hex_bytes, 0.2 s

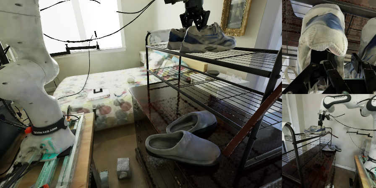R 238 37 679, 15 98 15, -50 -5 86, 43. Camera 427, -3 42 91, 100 7 0

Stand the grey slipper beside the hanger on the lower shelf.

8027FF804800800800827
